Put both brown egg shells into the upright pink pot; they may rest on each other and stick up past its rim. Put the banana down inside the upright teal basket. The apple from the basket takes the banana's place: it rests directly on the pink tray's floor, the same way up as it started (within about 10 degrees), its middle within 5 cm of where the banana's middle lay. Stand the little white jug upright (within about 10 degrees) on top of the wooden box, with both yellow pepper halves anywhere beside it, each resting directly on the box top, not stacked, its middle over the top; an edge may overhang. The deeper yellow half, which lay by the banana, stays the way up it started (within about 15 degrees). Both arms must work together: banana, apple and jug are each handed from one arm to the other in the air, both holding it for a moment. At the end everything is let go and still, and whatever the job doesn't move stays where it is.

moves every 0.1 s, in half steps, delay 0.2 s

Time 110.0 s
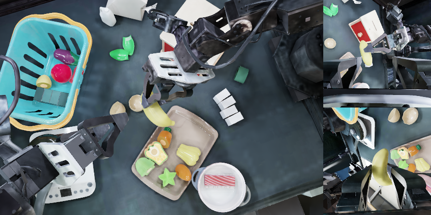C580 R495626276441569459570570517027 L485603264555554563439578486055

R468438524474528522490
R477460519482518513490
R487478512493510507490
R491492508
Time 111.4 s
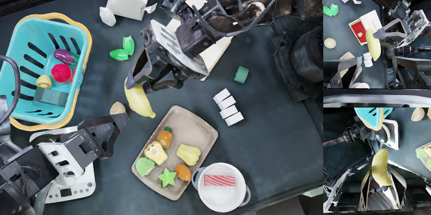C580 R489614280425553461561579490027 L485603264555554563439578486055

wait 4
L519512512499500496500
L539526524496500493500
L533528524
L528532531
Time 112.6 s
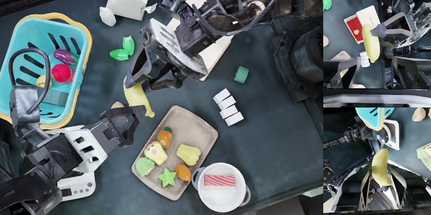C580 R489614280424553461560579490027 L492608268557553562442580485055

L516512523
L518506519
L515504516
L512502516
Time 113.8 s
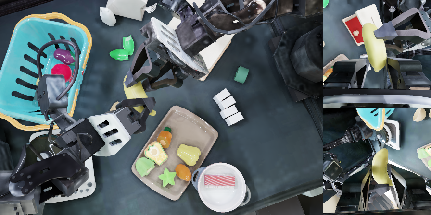C580 R489613280424552461560580490027 L496614273557554562441580484024

R499504499 L504494507500498497479
R499504499 L505492506500498497479
R500502497 L506494503
L503494503
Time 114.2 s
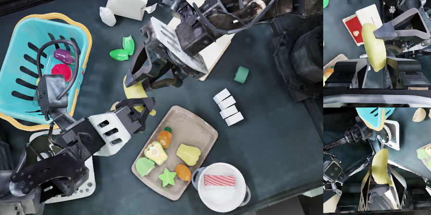C580 R489613281424553461560579490027 L497614273556554563442580484022

L504492502
L504492502
L503492503
L503492503
L503492503
L503494503
L503492503
L503492503
L503492503
L503492503
L504494502
L503494503
L504492502
L504494502
L501496501
L503492503
L501494501
L503492503
R500502497499500499525 L503492503
R500500497499500499525 L503494503
R502504496499498499521 L503496500
L496508496
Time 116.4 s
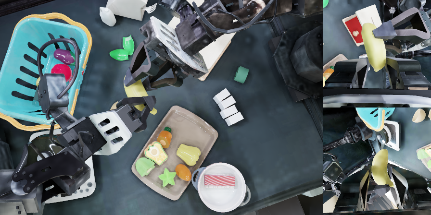C580 R489614281424553462560579490039 L497613274557553563443580483022

L496508496
L496508496
L497506494
R524490511 L486500488
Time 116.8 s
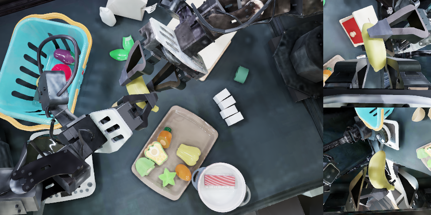C580 R489614280425553461561579490051 L498612274557552563443581484022

R547480519503498497500 L475496482
R560494512509488489500 L460486480490494504490
R561516507516480482500 L446482479481488506490
R544538489521474478495 L442500496473480512490
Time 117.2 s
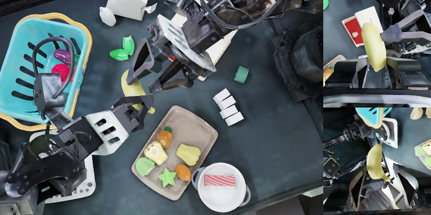C580 R493612281426554459561579493051 L495612273556554563442580483022

R528544477522470477495 L449510509467476511490
R515552469522470477500 L451522518464474514490
R517564465522468474500 L452522525467472514490
R521564461522468474500 L452524528467470514490
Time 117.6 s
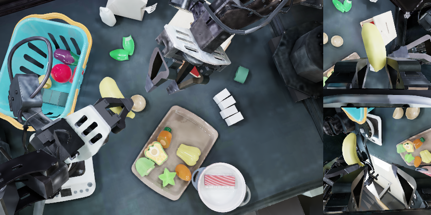C580 R500617279440567456571570511047 L486614272544568559439571465022

R524560461524466475500 L452528525465472516490
R524560461524466475500 L452532525464472517490
R523560463524466475500 L449532525462470518490
R521560461524466475500 L451532523462470518490
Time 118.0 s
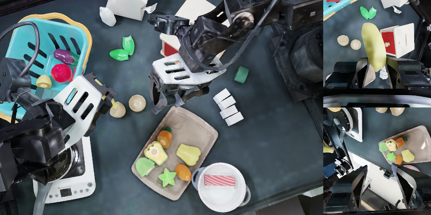C580 R504628273461581457576555534047 L477619277528582550440555442022

R521560461522466474500 L452530522464470517490
R521558461522466474500 L451530523464470517490
R523558463524466475500 L451530523464470517490
R523558463524466475500 L451528523464470517490
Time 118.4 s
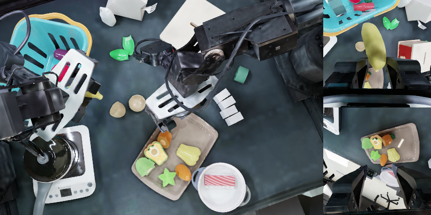C580 R507639267483591463574537556047 L468624281510593534446534423022

R523558463524466475500 L452528522464470517490
R523558466522468474500 L451528521464470517490
R521556464524468475500 L452528522464470517490
R521560470518474481500 L451528521464470517490
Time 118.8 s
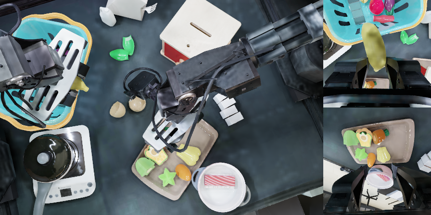C580 R510650260504597475565517574047 L459630285495599514458511410022

R522566474513480485500 L452526522465470516490
R515548486507490493500 L452526522465470516490
R509526492 L453528519464470517490
R503508497 L453534516465470516490
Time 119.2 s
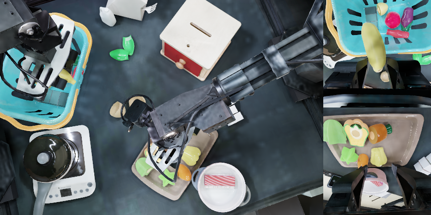C580 R514662255518597486554502584047 L450635289484598492473487404022

L453540511468474516490
R506500500 L465542500478480509490
R507500502 L474544489484486506490
R506498500 L480548481490492504490
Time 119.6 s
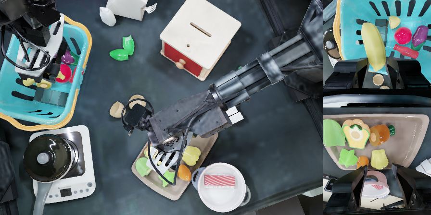C580 R514664255518597487553501585047 L442642292478593471490468406022

R506500500 L482548478494494503490
R503498500 L484548477
R501496499 L485548475
R499496501 L485548475
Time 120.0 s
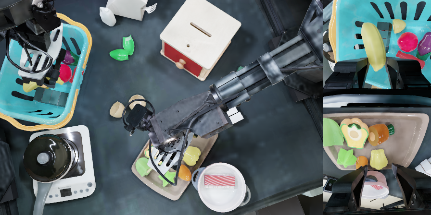C580 R514664255519597487553501585047 L439649291478591466494464407022

L487542477
L490534480
L491528481
L492524483
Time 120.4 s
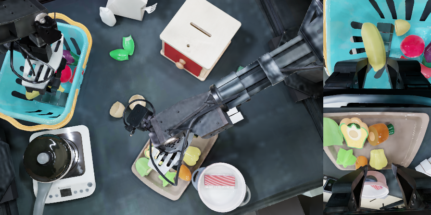C580 R515665255519597488553501585047 L437656288478591466494464407022

R499496499 L492522483
R499496499 L494520484
L492520483
L494518484
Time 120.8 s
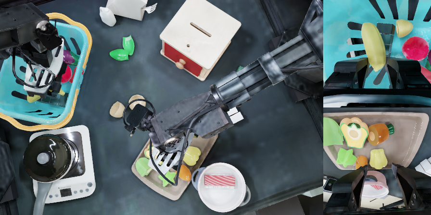C580 R515664255519597488553501585047 L436660287478591466494464407022

L494516484
L495510486
L498506486
L499504487
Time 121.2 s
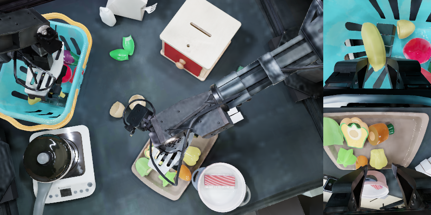C580 R515664255519597487553501585047 L435662286478591466494464407022

L498504489
L498504489
L498504489
L499502490
L500502494
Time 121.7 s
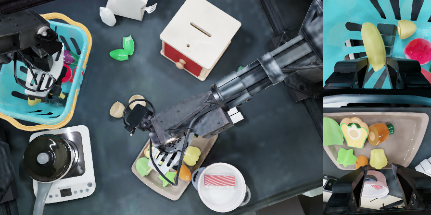C580 R515664255519597487553501585047 L435663286478591465495463407022

hold
hold
hold
hold
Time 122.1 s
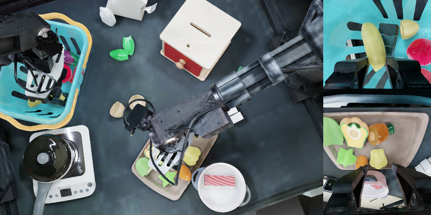C580 R515664255519597488553501585047 L435663285478591464495463407022

hold
R504522496 L500500500500500500519
R510544491 L500500500500500500519
R514560492 L500500500500500500516
R519570494502498496500
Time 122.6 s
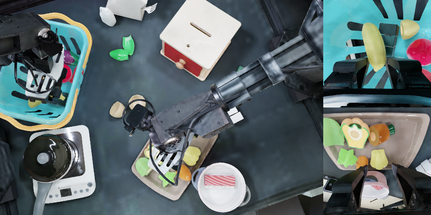C580 R514665254517598487553502585047 L435663285478591464495463407031

R517562498502498493500 L511476515
R516550499503498494500 L521452529503500497500
R514538501 L524448532
R510526502 L521438535
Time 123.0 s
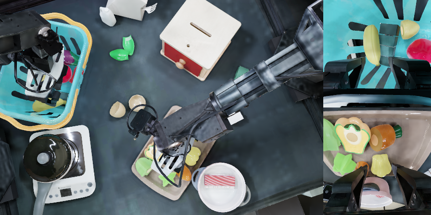C580 R515672253517598487553503585047 L436661285477590464495462408040

R510522502 L521428535
R510520505 L521420538
R510520505502498496460 L516414535506506495500
R510518505502500496460 L512410530507512490500
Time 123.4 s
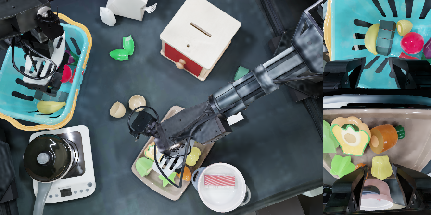C580 R516674252517598487553502585047 L439651289478591464495462408040

R507514505502500496466 L507408526509518486500
R504498502500498497482 L508418520511526482521
R497482497499500501492 L509428513512534481521
R502462509 L518452508512538481512
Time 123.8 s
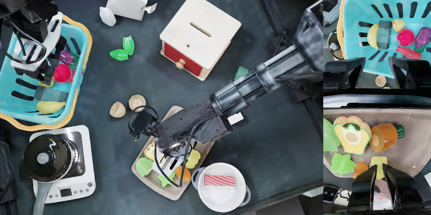C580 R516673252516598486553503585004 L441639293478592467486464408044

R503436519500502500500 L527468505512536481500
R503428519 L530480505511530485500
R508434539500506500500 L541490506512532484500
R510442558500512500500 L549500506512538481500
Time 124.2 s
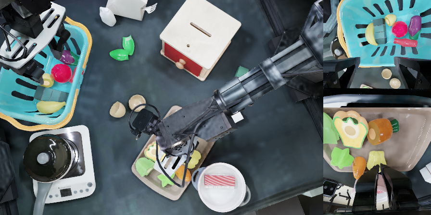C580 R517668253518597486552502585000 L444633293481595475464469412060

R506460551500510500500 L542498505511528485500
R508464553501510501500 L547502503509530486500
R513462559501510499500 L552508504511536485500
R516454567501512499500 L562508500512542481500
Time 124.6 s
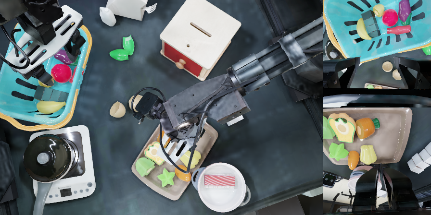C580 R519659260518597486555502583000 L450634293484597482446476419060

R511452574501514499500 L568506497512544481500
R514450574500514500500 L571504497514544479500
R515450573500512500500 L570504496513544482500
R515452573500512500500 L571502492515546481500
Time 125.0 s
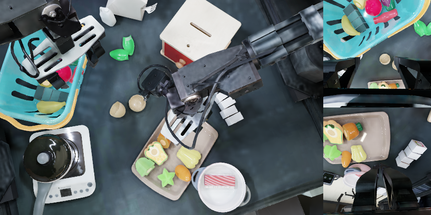C580 R522652270518597485561501580000 L459637291490599490426485434060

R515454576500512500500 L570500490515546481500
R514462569500512500500 L557498494512544484500
R512470563501510499500 L545494499509542486500
R516476567501510499500 L528492504506570492500
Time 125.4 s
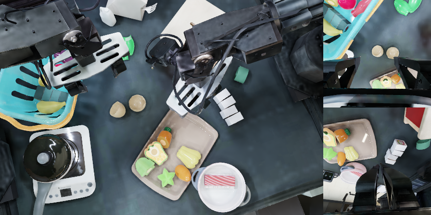C580 R525644282516597484566501575000 L470639288497600497410496456060

R517476577501512499500 L517490509505598493500
R518482584500514500500 L512488508503616494500
R520488587500514500500 L511488509503620494500
R522496586500512500500 L511488506503620494500
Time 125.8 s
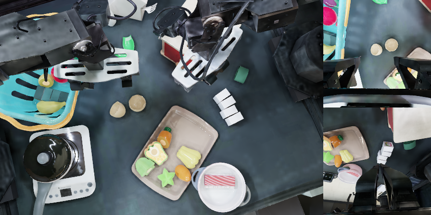C580 R527639293515597483570501572000 L473640287499600499400499503060

R522502586500512497500 L511486509503620494500
R522506586500512497500 L511486509503620494500
R525512586500514497500 L511486506502620493500
R522512586500514497500 L511486506502618493500
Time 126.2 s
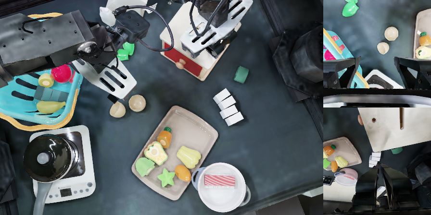C580 R531637307514597482574502567000 L473640287499600499430500572060

R522512586501514499500 L513486505502618493500
R521516582500512497500 L511486506502614493500
R519516577499512499500 L513486505502612493500
R517528560499510499500 L514512506503570494500
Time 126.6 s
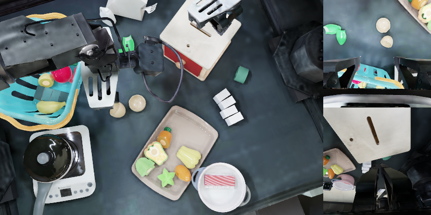C580 R534639321513597482579501562000 L472640288499600498499502600060

R512540543499506499500 L518534502503532494500
R508534523 L514532503503510494500
R504534510 L514532503502504496500
R503532506 L513532505
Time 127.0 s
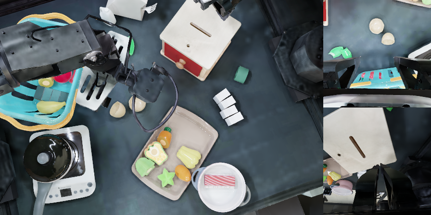C580 R537642330511598481581502558000 L474643288500600499537501593060

R503532506 L513530505
R504530504 L513526502
R504526504 L513520502
R503520506 L511508503
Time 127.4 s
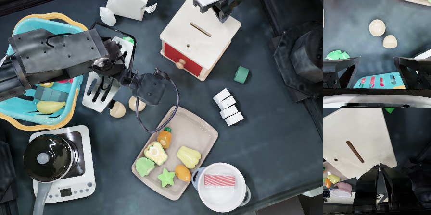C580 R537646331511598481581502558000 L475650288500600499537501593060

R504514504 L510506502
R504510504 L508508503
R503508506 L510512502
R503508506 L510510502
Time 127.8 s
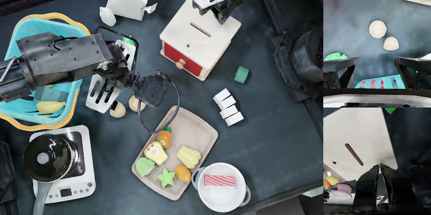C580 R537648331511598481581502558000 L475653288500600499538501593060

R503508506 L508510503
R501508504 L508502503
R501504501 L508498503
L508496503
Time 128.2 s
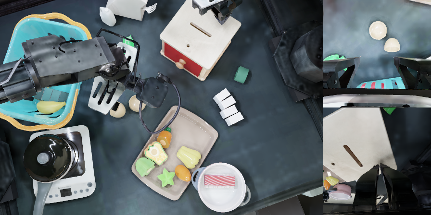C580 R537649331512597481581501558000 L476655288500600499538501593060

L507494502
L507494502
L507494502
L506492503
L507492502
L504494502
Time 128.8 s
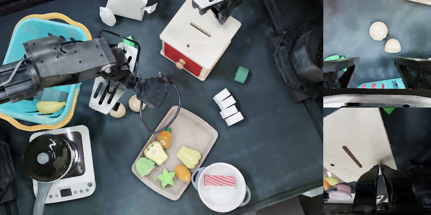C580 R537649331512597480582501558000 L476656288500600499538501593060

L504494502
L504494502
L504494502
L503494500
L501496501
L503496500
L501496501
L501496501
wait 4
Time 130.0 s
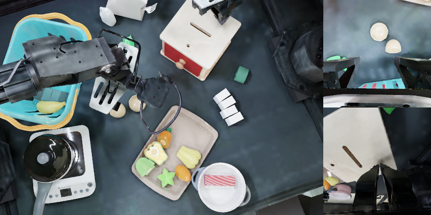C580 R537649331512597480582501558000 L477655288501600500538500592060

hold
L492518483505506509500
L484536465508512517500
L477556448509516524500
L468566442509516530500
L472558461506510524500
L477542478502506517500
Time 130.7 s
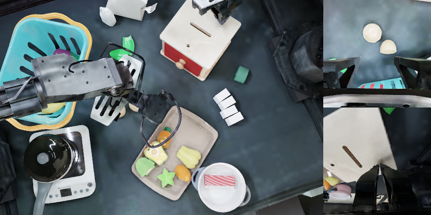C580 R537649331512597480582501558000 L476659283494600505545498589060

L481530491501502513500
L482526498500498508500
L483524499500498508500
L483522496498498507500
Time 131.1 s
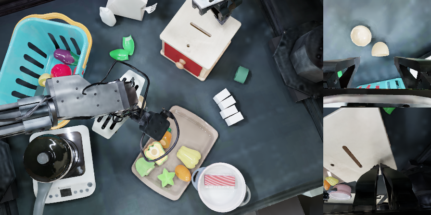C580 R537649331512597480582501558000 L475662279488599508549499587060

L480538499498498507500
L480552499498498507500
R492492477500498500540 L481562503500498506500
R484484453500496500540 L481566503
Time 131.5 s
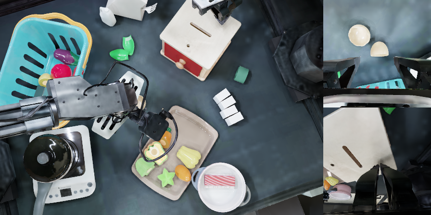C580 R537649331512597480582501558000 L474665279488599508549499587060

R476476430500492500535 L481554503
R469468419501488501515 L483538505
R466466419501488504500 L484524504498498504460
R466464422501488504500 L487516504498498504460
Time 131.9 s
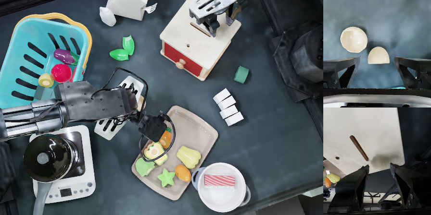C580 R535647324515597480581500559042 L473673279487599508549499587060

R468466421500490503500 L487514504498498504460
R468468421500490503500 L486514505498496504463
R468474418500490503500 L484514504498496507463
R467478417500488503500 L484514504498498507463
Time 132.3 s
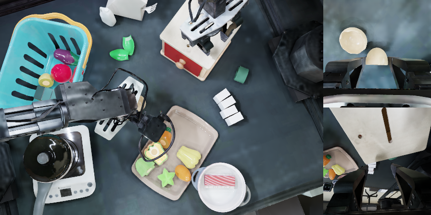C580 R531642311515597481577500564044 L473673279487599508550499587038

R467486417500488503500 L493492507500498503490
R467492417500488503500 L501470507501498499490
R469500419500490503500 L496446493501504499490
R472506422500490503500 L494424476500510497490
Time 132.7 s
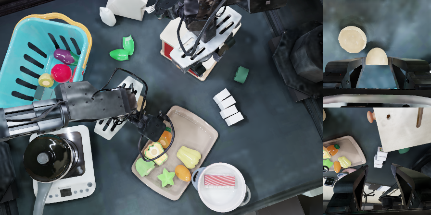C580 R526640298516597482573500568044 L472673279486599508549500587038

R478504441500492503500 L497430473500512497490
R477512440498492504500 L493446454500520500490
R473518432498492504500 L487456439500526500490
R472526422500490503500 L485456424500532500490
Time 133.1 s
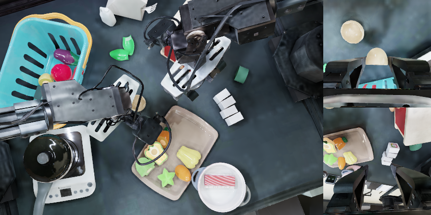C580 R522643287518597483569499572044 L470664277486599509552500585038

R472528420500490503500 L483456423500532500490
R474530418498490504500 L482458424500534500490
R472532420498490504500 L482458424500534500490
R472530420498490504500 L482458424501532499490
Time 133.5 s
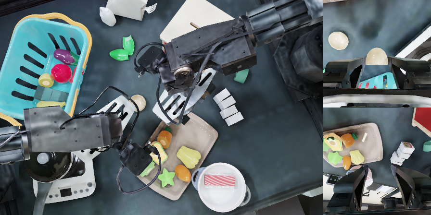C580 R518649276519597485566499575044 L468658265487599510566501575038

R473526424498490504500 L483460429501530499490
R481514444498494504500 L486470450499522499490
R486512453498494504500 L493480471499514499490
R486512458498496504500 L493490487500508500490
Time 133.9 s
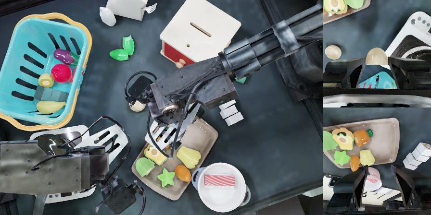C580 R515656264520597486562499579044 L465651253489599513578501562038

R487514460498496504500 L496492490
R489508461497496506500 L498494489
R493502469498496504500 L499494490
R495502477 L500496492
